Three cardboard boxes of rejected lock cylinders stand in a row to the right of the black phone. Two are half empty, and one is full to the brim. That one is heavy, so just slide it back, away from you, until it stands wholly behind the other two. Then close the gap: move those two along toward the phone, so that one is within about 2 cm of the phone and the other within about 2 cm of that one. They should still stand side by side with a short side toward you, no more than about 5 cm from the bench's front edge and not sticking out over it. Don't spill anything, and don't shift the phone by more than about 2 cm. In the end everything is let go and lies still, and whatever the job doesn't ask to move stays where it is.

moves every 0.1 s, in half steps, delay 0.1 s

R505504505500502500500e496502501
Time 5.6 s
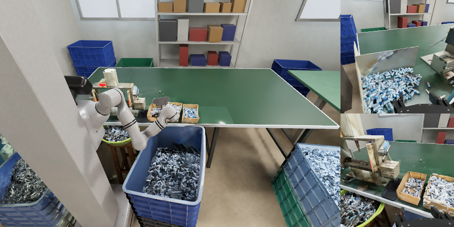C538 R483675479473559576594501533064e466655398 L279675515537559572590499456065e280655425

R516516517502510500500e489508505
R532534534504518499500e475518508
R543550545505524497500e464526512
R552564549505530495500e455530517
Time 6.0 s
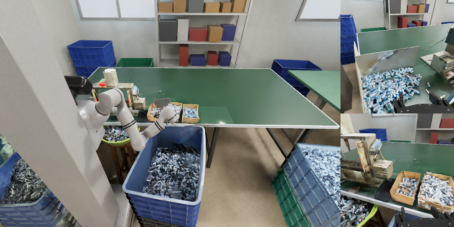C538 R489680483480558579597499525064e463657399 L279675515537559572590499456065e280655425

R552576549503532493500e447532520
R549582544500532490500e443530521
R544582539499530486500e441528522
R534576533498526484500e441524522
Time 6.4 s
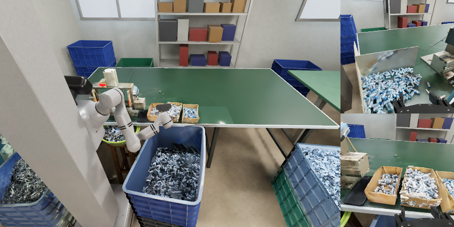C538 R500695492503558581600491503064e453662403 L279675515537559572590499456065e280655425

R525564529498520484500e447518520
R516552523499516486500e455514519
R508536517499512488500e464510514
R501522512499506494500e478506509
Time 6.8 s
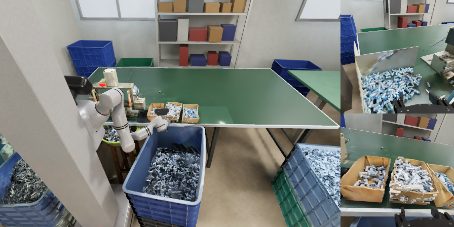C538 R505706497519558579598480490064e444666406 L279675515537559572590499456065e280655425

R497508507e493502506
R498502502
hold
hold
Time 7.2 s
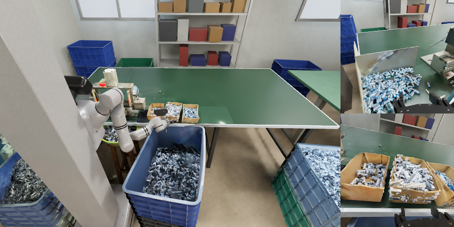C538 R505708498523558578597478488064e441666408 L279675515537559572590499456065e280655425

hold
R501504512498502500500
R501506524497502503500
R499504531497500503500
R502502526e532494495
R504500526e534492488
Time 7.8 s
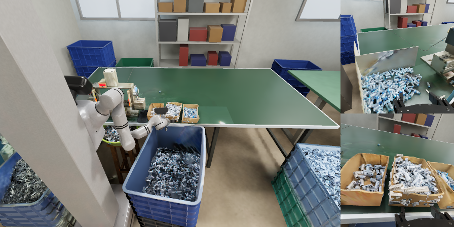C538 R505709503523560577597480487064e443666410 L279675515537559572590499456065e280655425

R512498516
R510494518
R502490526
R503484530e533492501
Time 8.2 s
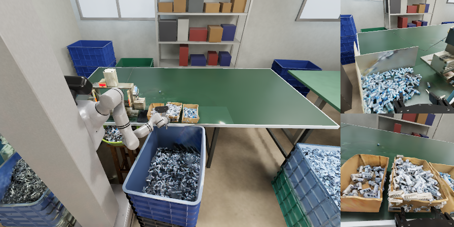C538 R506710506523561576597479487064e448666409 L279675515537559572590499456065e280655425

R502482526e533490490
R506484525501498496500
R507488531
R505486540501496496500
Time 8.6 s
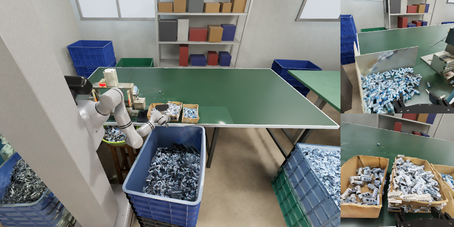C538 R507709509523562575597479488064e452664409 L279675515537559572590499456065e280655425

R503484538503496495500e528492508
R503486540503496495500e528492508
R503486540503496493500
R504486542503496495500
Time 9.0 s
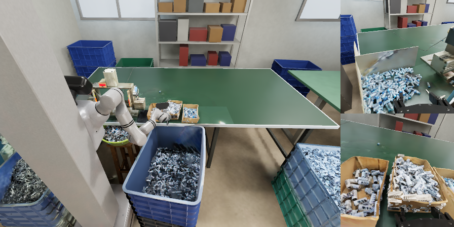C538 R508709514523562575597477489065e456663412 L279675515537559572590499456065e280655425

R500486543503496495500
R500484543503496495500
R498484546505494495500e525492519
R498484546505494495500e527490518
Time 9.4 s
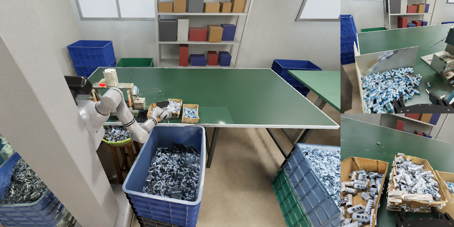C538 R509709520524562575596474491065e458663416 L279675515537559572590499456065e280655425

R500484543503496497500
R500484543503496497500
R500484545503494495500
R500484545503494495500
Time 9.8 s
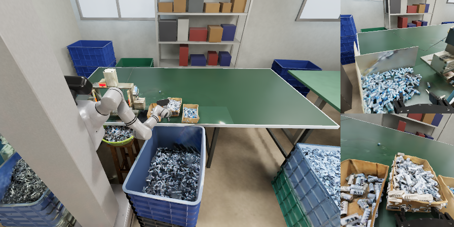C538 R510709526523562575596473493065e462662420 L279675515537559572590499456065e280655425

R498482546503496495500
R498482546505496497500
R498482546506498499500
R498482546
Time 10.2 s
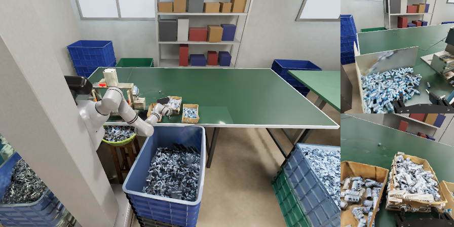C538 R511710531523562575595471495065e464661425 L279675515537559572590499456065e280655425

R500482545
R502480545505498497500
R502480545505498497500
R503480547
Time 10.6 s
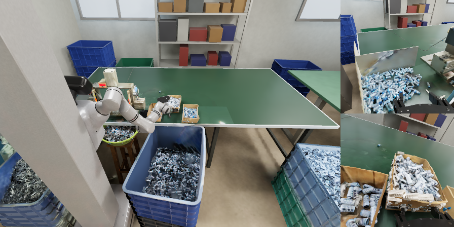C538 R511710536523563575595471495065e465660429 L279675515537559572590499456065e280655425

R502480545
R502478545
R502478545
R503478547
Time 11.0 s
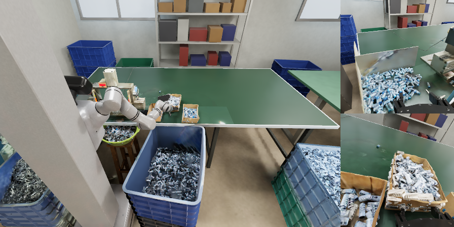C538 R512710543523563574595470496065e466658435 L279675515537559572590499456065e280655425

R502478545
R504476544506500499500
R504476546506500499500
R505476548506500499500
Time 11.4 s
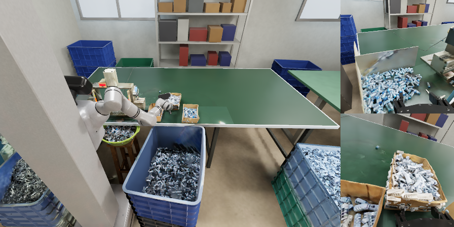C538 R512710548523563574595470496065e467655441 L279675515537559572590499456065e280655425

R504476546506498499500
R504476544506498499500
R503476547506500499500
R503476549508500498500
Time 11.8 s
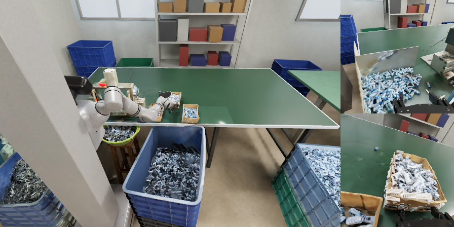C538 R513710554523563574595470496065e468652447 L279675515537559572590499456065e280655425

R503476547508500498500
R504476544506500501500
R504476546
R503474538506500501500
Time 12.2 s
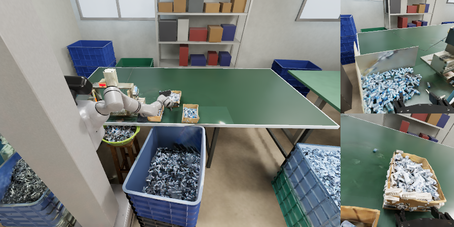C538 R514711559523563574595470496065e469647454 L279675515537559572590499456065e280655425

R502472536506500501500
R505476538506500499500
R501460520506502499500
R498446500506502501500
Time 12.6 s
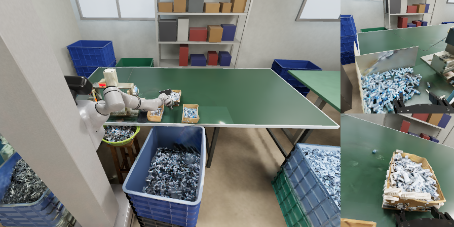C538 R514710563522563574596471496065e469643459 L279675515537559572590499456065e280655425

R506444480500498500489
R513454466493500506489
R521464458487502507480
R522466462486502509485
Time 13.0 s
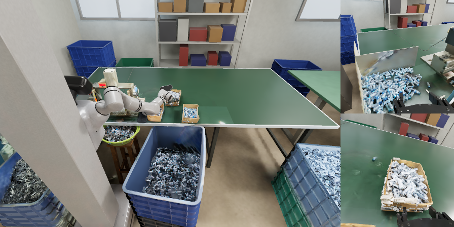C538 R515700560520565573597474496053e473645453 L279675515537559572590499456065e280655425

R520468469488502509481
R517468476490502509488
R510478490495500503493
R506488499
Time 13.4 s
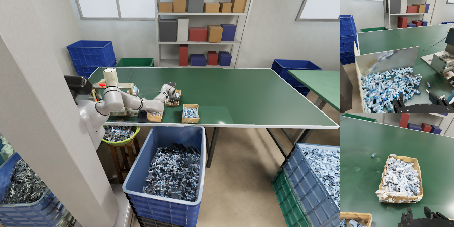C538 R518695553517572567598480497033e477640452 L279675515537559572590499456065e280655425

hold
hold
R527508457493502506500e514496482
R574516366483504514500e545484445
R605510295476506520500e565472409
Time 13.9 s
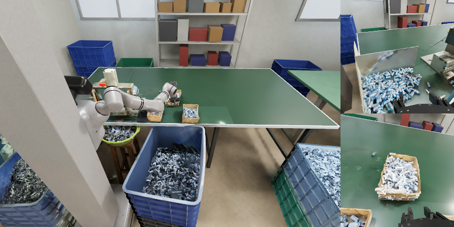C538 R520695547514575565599483499032e480639450 L279675515537559572590499456065e280655425

R582494323481504517500e553470418
R535486420494502508500e524484460
R509492484
hold
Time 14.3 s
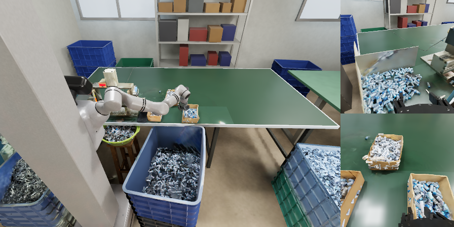C538 R533696521508582557600491498032e488634439 L279675515537559572590499456065e280655425

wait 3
R502508508
R503518514
R500514510
R498516511
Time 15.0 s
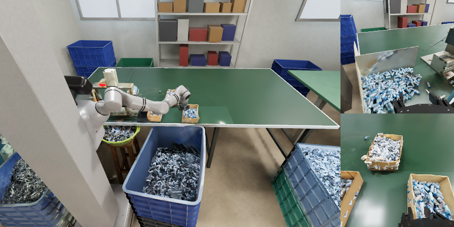C538 R533697522508582557600492498032e487634440 L279675515537559572590499456065e280655425

R499522515
R500526518
R500526518
R501514512
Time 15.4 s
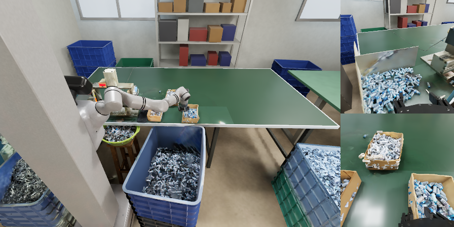C538 R534702525508582557600492498032e487633444 L279675515537559572590499456065e280655425

R501512514
R504518516
R491512514500502500485
R482498510502502500485e493528485
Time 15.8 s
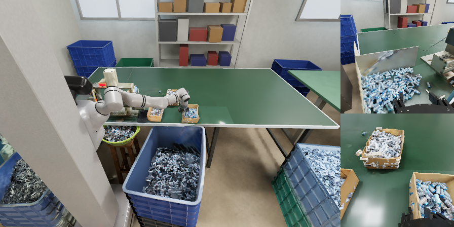C538 R534705528508582557600492497030e486631448 L279675515537559572590499456065e280655425

R472504502500498498480
R470514495496500501488
R467512497497498503493
R461512499
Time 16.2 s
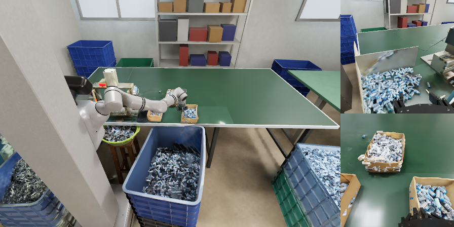C538 R531703529510581558599490496009e484636445 L279675515537559572590499456065e280655425

R459512499
R455512500
R461512499
R461512499
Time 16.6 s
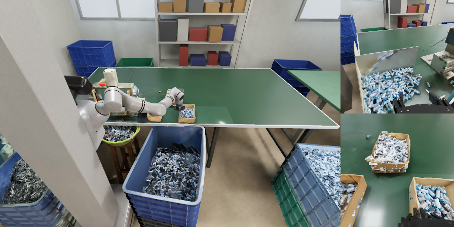C538 R525703530510581558599490496008e483640443 L279675515537559572590499456065e280655425

R459512499
R455512502499498504500
R461514501
R461514499
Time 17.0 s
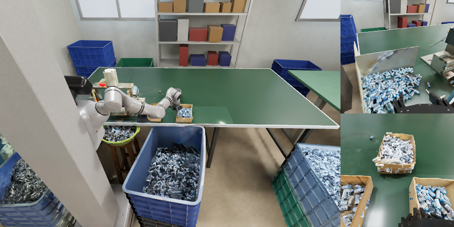C538 R520703531510581558599490496008e481643441 L279675515537559572590499456065e280655425

R459512499
R453512501497498505500
R459512499497498505500
R461512499
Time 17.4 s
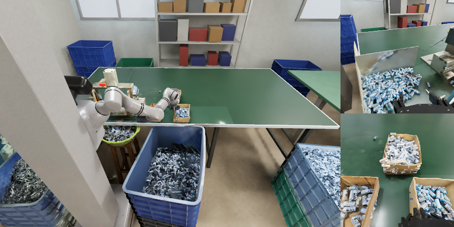C538 R516703532510581558599491496008e479645440 L279675515537559572590499456065e280655425

R459512499
R455512500
R459512501
R459512501
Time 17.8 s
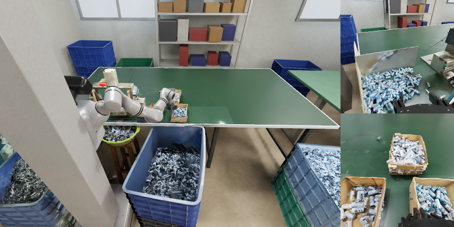C538 R510703532510581558600491496008e477648439 L279675515537559572590499456065e280655425

R457512500
R455510500497498505500
R461510499
R471510498
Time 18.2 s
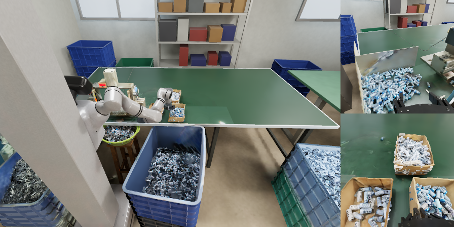C538 R505704533510581558600491496008e476650439 L279675515537559572590499456065e280655425

R469510501
R467510501
R464510502
R465508500
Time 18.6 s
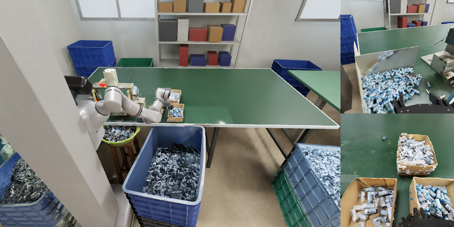C538 R502704533510581557600491496008e474651439 L279675515537559572590499456065e280655425

R467508499
R469508501
R473508500
R475508500
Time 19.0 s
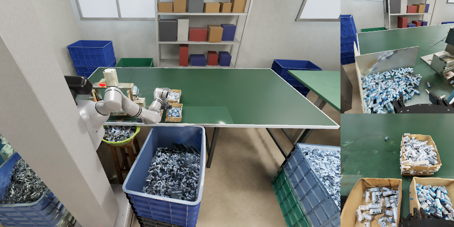C538 R499704534510581557600491496008e473652439 L279675515537559572590499456065e280655425

R475508500
R475508500
R475508500
R475508500
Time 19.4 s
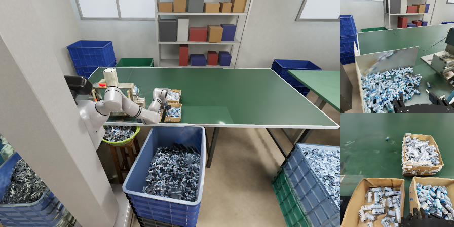C538 R497704534510581557600491496008e472652439 L279675515537559572590499456065e280655425

R473508500
R473508500
R474508502
R474506502
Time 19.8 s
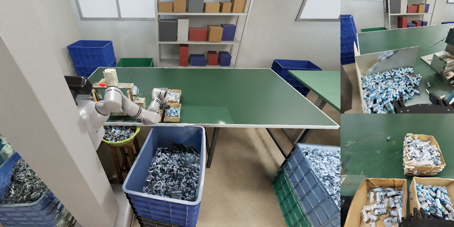C538 R496704534510581557600491496008e472653439 L279675515537559572590499456065e280655425

R472506502
R471506500
R476506501
R480506501
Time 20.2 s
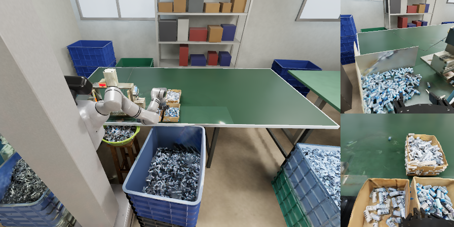C538 R494704534509582557600491496008e471653440 L279675515537559572590499456065e280655425

R482506500
R482506500
R482506500
R482506500
R482506500
R482506500
R482506500
R494506499501498504508
R506504501501498504508
R506504499498498502506
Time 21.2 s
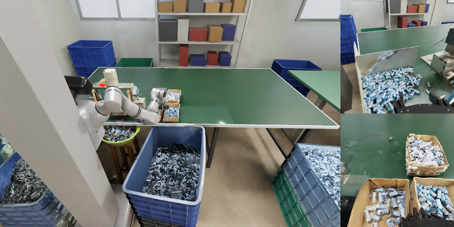C538 R494705534508581557600492497011e471653440 L279675515537559572590499456065e280655425

R506480499
R498460500
R500446492502500500512
R501444479502500500512
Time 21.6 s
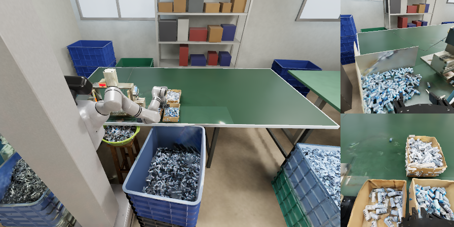C538 R494700534507582557600493497017e473651440 L279675515537559572590499456065e280655425

R503450469500500500522
R502456465498502500515
R500458465500502500523
R500458465500500500515
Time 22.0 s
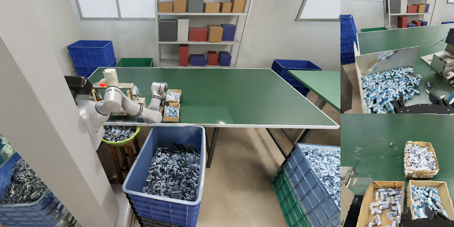C538 R494690528507582557600493497040e476649438 L279675515537559572590499456065e280655425

R502462465500500500521
R503464469500500498513
R502480481500500498508
R503494493
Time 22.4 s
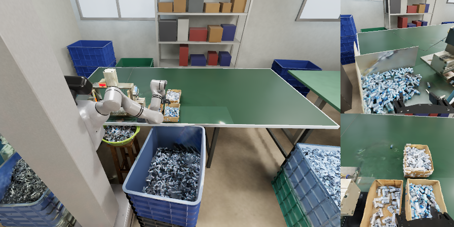C538 R494682522507582557600493497062e479648435 L279675515537559572590499456065e280655425

hold
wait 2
R510504500498502502494
R521508501499504504494
R528510504500504502495
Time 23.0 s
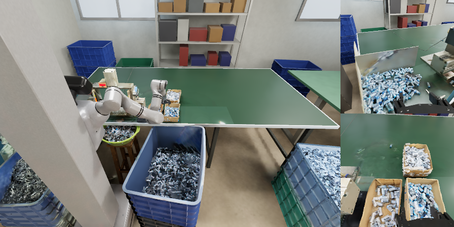C538 R495683522507582557600494496060e479647435 L279675515537559572590499456065e280655425

R528510504502502502500
R519508502
R518508500498502502488
R521508503499502504488
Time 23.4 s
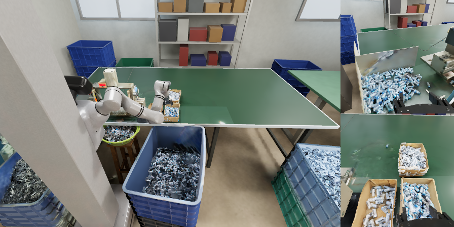C538 R500685522507582557600495495056e480647434 L279675515537559572590499456065e280655425

R528508504501504504492
R528510504
R526510504500502502500
R528510504501504504500
